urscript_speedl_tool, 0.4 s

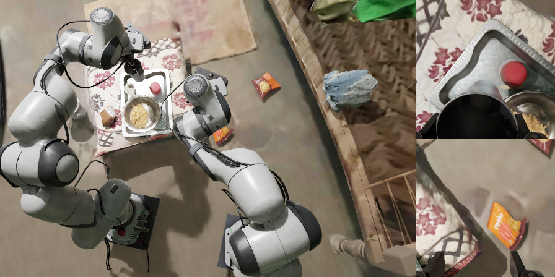R -5 1091 374, 9 98 19, 91 0 -41, 68. L -310 1108 537, 3 100 0, 70 -2 -71, 76. Camera 1461, 0 98 21, 100 0 0

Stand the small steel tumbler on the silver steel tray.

speedl(in_tool([0.000, 0.000, 0.000, 0.00, 0.00, 0.00]), a=5) # right
rq_move(60) # right
speedl(in_tool([0.002, 0.000, 0.004, 0.00, 0.01, -0.01]), a=5) # left
rq_move(150) # left
